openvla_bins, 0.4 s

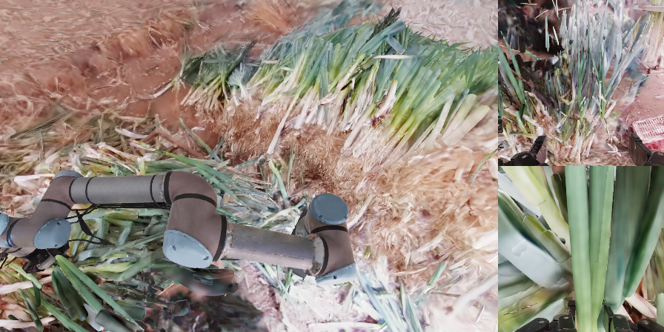R -644 319 889, -4 56 83, -59 66 -47, 31. L -553 507 253, -44 30 85, -52 68 -51, 88. Camera 1361, 0 -60 -80

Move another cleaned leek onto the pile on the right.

144 96 100 127 124 125 1 128 128 128 128 128 128 255
